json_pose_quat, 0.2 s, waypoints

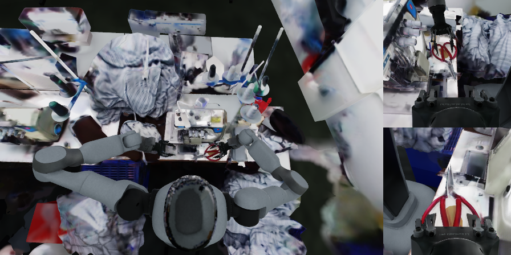R 320 -137 10, -19 63 -75, 96 29 0, 62. L 290 109 168, 3 -69 -72, -100 -4 0, 50. Camera 29 3 1348, 33 1 -94, 5 -100 1
{"right": {"position": [0.320, -0.137, 0.010], "rotation": [0.284, -0.556, -0.752, -0.212], "gripper": 0.062}, "left": {"position": [0.290, 0.109, 0.168], "rotation": [0.258, 0.669, -0.643, 0.269], "gripper": 0.050}}

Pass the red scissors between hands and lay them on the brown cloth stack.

{"right": {"position": [0.319, -0.133, 0.005], "rotation": [0.285, -0.556, -0.751, -0.211], "gripper": 0.061}, "left": {"position": [0.291, 0.109, 0.168], "rotation": [0.257, 0.669, -0.644, 0.269]}}
